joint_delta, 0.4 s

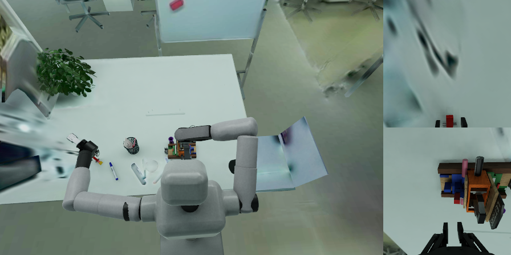R joints 117 9 -127 -99 3 0 61, 430 -20 175, 36 -12 -93, 9 99 -9, 15. L joints -46 71 59 -67 -136 33 54, 423 611 57, 20 26 -94, 80 -60 0, 37. Camera -170 4 1345, 51 -3 -86, -6 -100 0

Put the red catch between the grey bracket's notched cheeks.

R500500500500500500500501 L522476477531528508483499
